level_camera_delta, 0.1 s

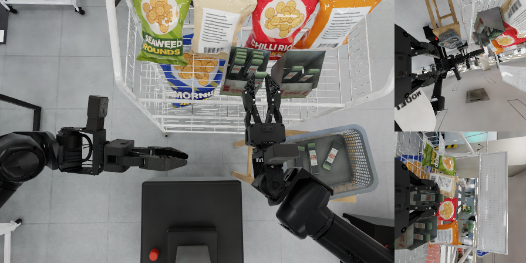R 169 524 190, -2 7 100, 100 -3 2, 29. L -16 504 -7, 100 -1 -7, -3 -96 -28, 43. Camera 697, 3 99 11, 100 -3 0

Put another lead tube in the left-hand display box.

R507500509502507504489 L500500500500500500501
